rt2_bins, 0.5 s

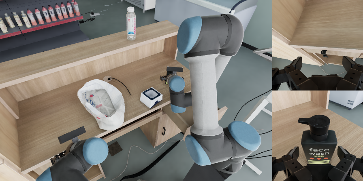R 531 -433 58, 66 -49 -57, -60 -80 0, 85. L 339 285 100, 57 37 -73, 22 -93 -30, 85. Camera -66 184 777, 60 -35 -71, -51 -86 0

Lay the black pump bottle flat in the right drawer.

0 130 127 126 128 128 128 0 128 128 128 128 128 128 0
